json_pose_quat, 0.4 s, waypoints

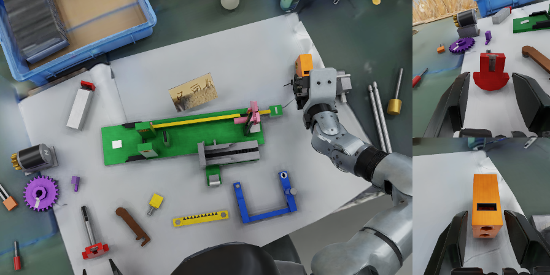R 353 -288 29, 84 -20 -50, -23 -97 0, 38. L 100 240 53, 98 9 -20, 4 -97 -25, 45. Camera 155 4 824, 17 -5 -98, -30 -95 0
{"right": {"position": [0.353, -0.288, 0.029], "rotation": [0.058, 0.861, -0.098, 0.496], "gripper": 0.038}, "left": {"position": [0.100, 0.240, 0.053], "rotation": [0.112, -0.771, 0.065, -0.623], "gripper": 0.045}}

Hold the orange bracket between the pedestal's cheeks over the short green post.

{"right": {"position": [0.355, -0.289, 0.032], "rotation": [0.056, 0.859, -0.095, 0.500], "gripper": 0.039}, "left": {"position": [0.099, 0.240, 0.053], "rotation": [0.111, -0.772, 0.066, -0.622], "gripper": 0.046}}
